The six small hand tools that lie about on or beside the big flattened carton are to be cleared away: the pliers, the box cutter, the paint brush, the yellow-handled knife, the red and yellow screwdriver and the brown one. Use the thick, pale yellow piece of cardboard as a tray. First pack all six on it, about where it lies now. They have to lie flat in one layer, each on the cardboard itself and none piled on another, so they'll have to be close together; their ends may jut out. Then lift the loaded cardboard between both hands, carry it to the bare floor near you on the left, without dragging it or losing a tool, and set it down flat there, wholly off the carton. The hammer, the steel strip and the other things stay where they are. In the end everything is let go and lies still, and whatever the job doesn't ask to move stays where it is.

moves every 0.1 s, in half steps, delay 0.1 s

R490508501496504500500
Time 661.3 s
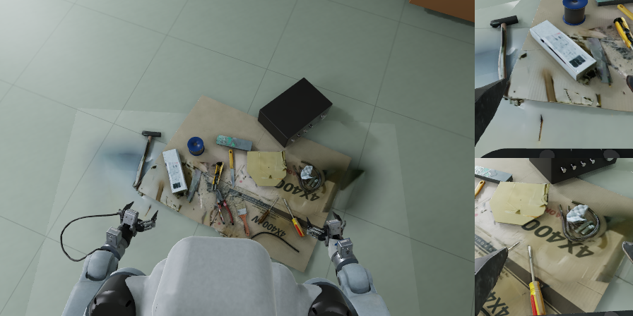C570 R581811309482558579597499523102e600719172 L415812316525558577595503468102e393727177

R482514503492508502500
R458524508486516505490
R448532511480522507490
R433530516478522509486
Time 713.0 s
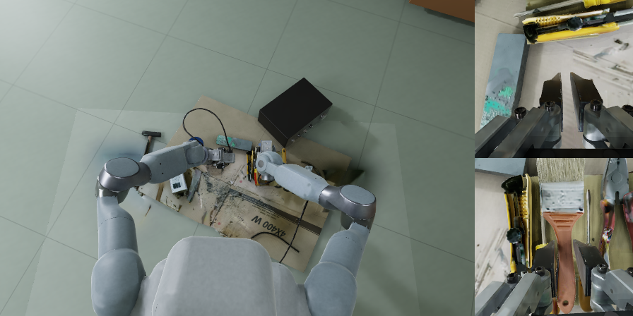C570 R530848371498594533600502502018e589732293 L500846374552582522497528404009e413723311

R503498514
R503498516
R503498516500502500490
R501498510
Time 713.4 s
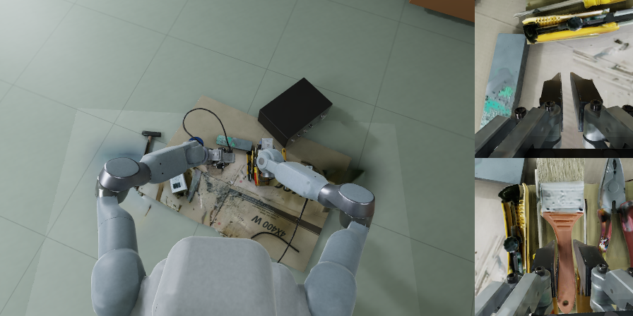C570 R531848373498595533600502502018e588731294 L500846374552582522497528404009e413723311

R498496506e498490508
R500496504e500490508
R500496504
hold
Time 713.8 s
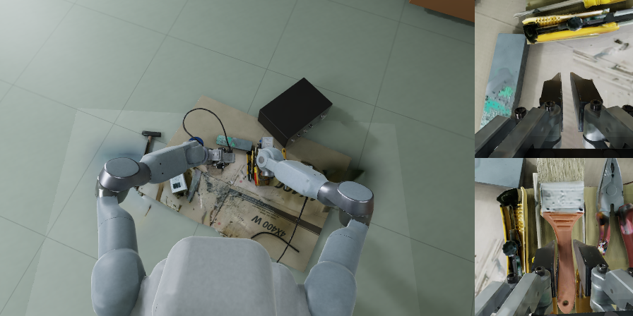C570 R531848374498595532600502501018e587730295 L500846374552582522497528404009e413723311

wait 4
R499508514
R500516530
R501532526
R507546514
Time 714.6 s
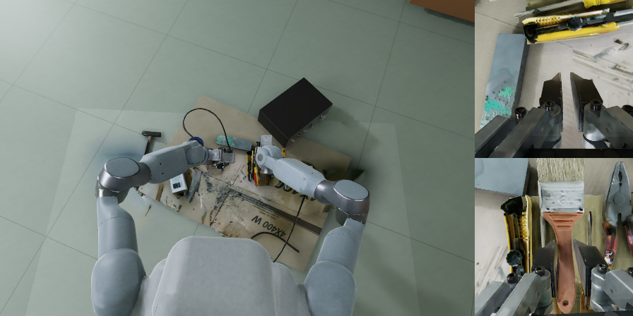C570 R530850378497594533600502502018e584731296 L500846374552582522497528404009e413723311

R508542500
R508528496
R504516502
R500516500
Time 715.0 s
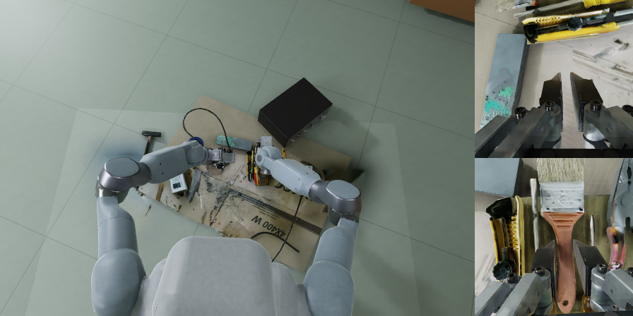C570 R531856379498594533600502501018e580733297 L500846374552582522497528404009e413723311

R500512498500502500514e492496506
R504506498498502500507e496492506
R504502500500500500505
R502498504
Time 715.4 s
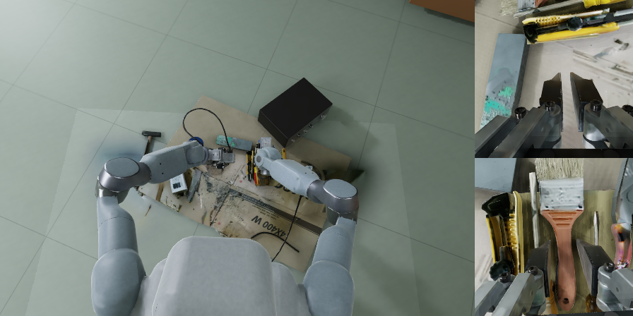C570 R531858378498595532600502500026e579733297 L500846374552582522497528404009e413723311

hold
hold
R502480500
R502460500
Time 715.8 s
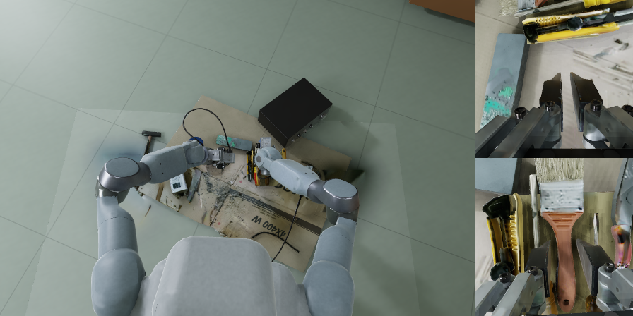C570 R531857378498595532600502500026e579733297 L500846374552582522497528404009e413723311

R510442503
R516436503
R520456501502484500504
R514478501504470498500
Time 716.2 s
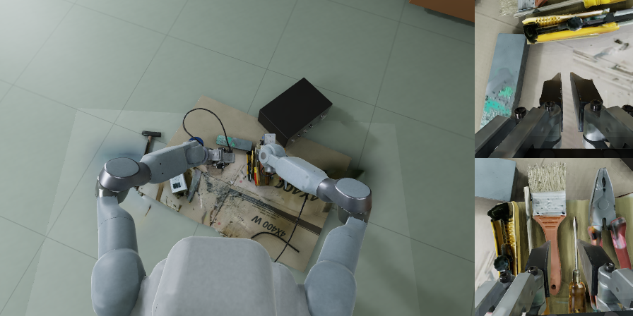C570 R534848378497594533600502502026e586728297 L500846374552582522497528404009e413723311

R516496495504464498509
R516498497504464498507
R526498497504464496511e520460509
R528498497506462496508e521456511
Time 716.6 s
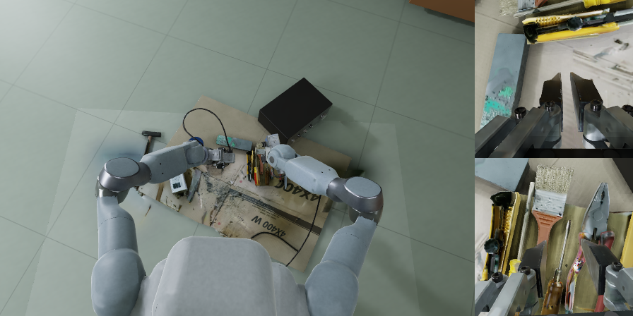C570 R537846378490594534596500528035e592722297 L500846374552582522497528404009e413723311

R538498498506462496511
R538500496506464496507
R538500500506464496510
R536500498504464498507
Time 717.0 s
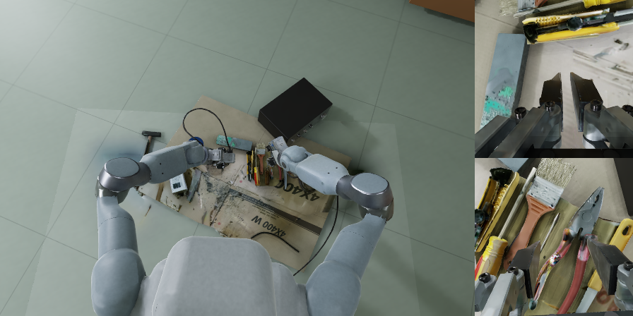C570 R542846377482592534585497553047e596715297 L500846374552582522497528404009e413723311

R540498500506464496511
R540498500506464496508
R538500498506464496511
R540500500506464496507
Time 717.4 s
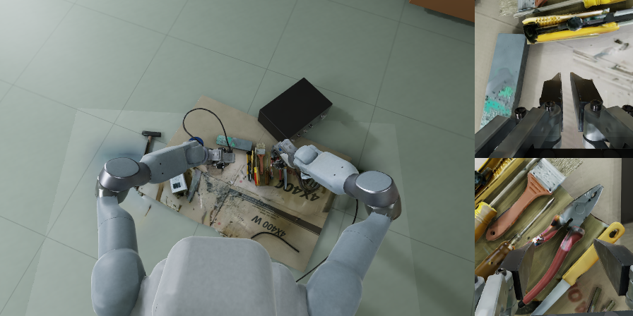C570 R548846376475592531566493574058e598711298 L500846374552582522497528404009e413723311

R540500500504464496510
R540500502506464496507
R538498502506464496511
R536500498506462496508
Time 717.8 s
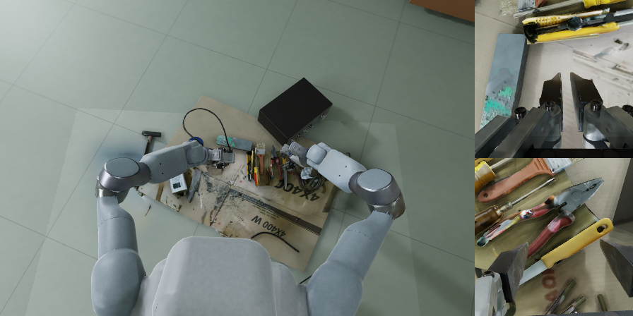C570 R555846375469591527544489589069e598709298 L500846374552582522497528404009e413723311

R536498502506464498511
R534500502504468498507
R526502503504478496505
R518504499502484498507e500510496
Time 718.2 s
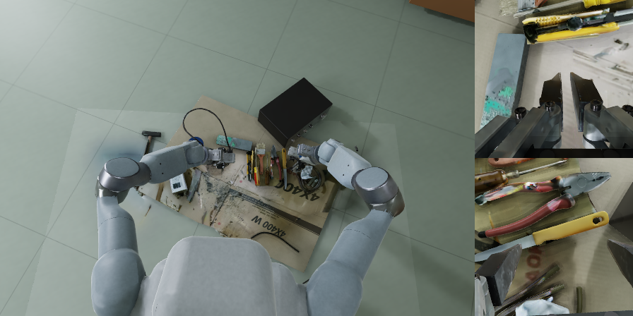C570 R562845375464591522520485597080e598708299 L500846374552582522497528404009e413723311

R512502495502482498506e500512496
R514500499502484500505
R514500499502486500500
R512504499502490498500
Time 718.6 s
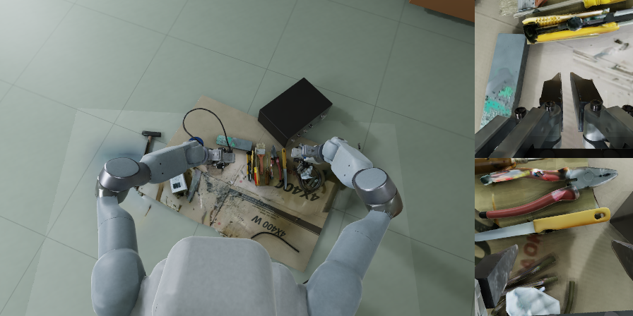C570 R564845375462591519508483598087e597710299 L500846374552582522497528404009e413723311

R508504498502488498500
R508504496502486500500
R506504498500492500500
R504504496
